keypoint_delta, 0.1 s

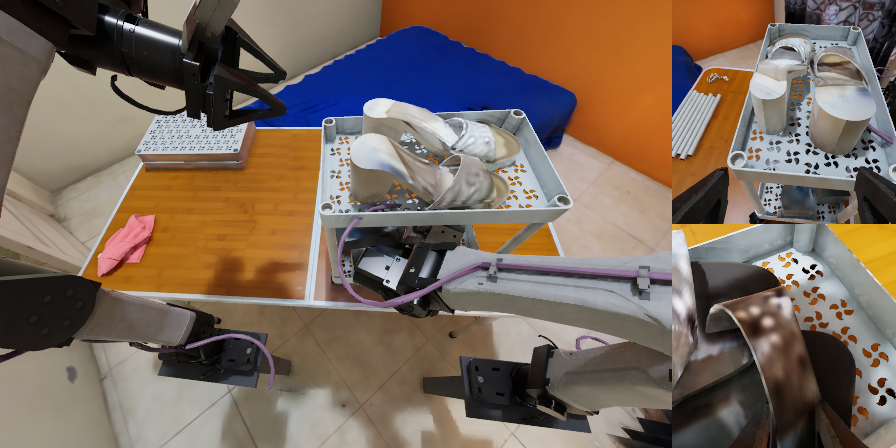R 171 525 221, 40 66 63, 87 -6 -50, 22. L -85 193 305, 90 42 8, 9 -1 -100, 64. Camera 620, -5 86 51, 100 5 0

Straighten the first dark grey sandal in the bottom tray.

R494498502510499493473504515 L500500500501500495500500504
